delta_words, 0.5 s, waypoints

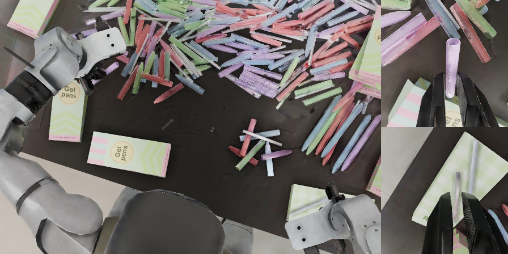R 243 876 -26, -2 100 -2, -36 1 93, 9. L -173 906 256, 25 97 4, 43 -7 -90, 10. Camera 951, 0 99 16, 100 0 0

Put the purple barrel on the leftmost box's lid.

R right 0 close 1 L left 51 up 6 near 2 tipaway 2 ccw 9 tipleft 4 close 10
